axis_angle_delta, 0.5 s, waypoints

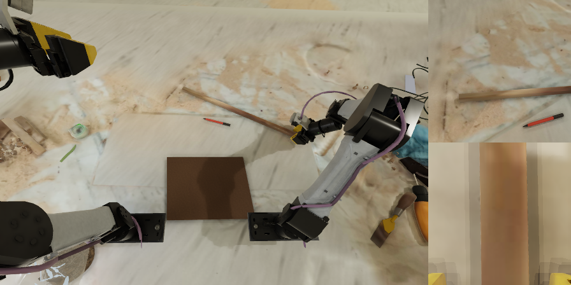R 384 -406 18, 21 42 -88, 88 -47 -1, 47. L 344 270 471, 71 -58 -39, -58 -80 14, 94. Camera 6 -4 708, 44 -3 -90, -1 -100 3

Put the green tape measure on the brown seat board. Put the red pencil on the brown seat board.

right position: 1.1 7.0 12.0; rotation: 0.58 0.46 -0.68 0.4; gripper: 4.7
left position: 1.1 11.0 -12.0; rotation: 0.08 0.63 0.77 33.6
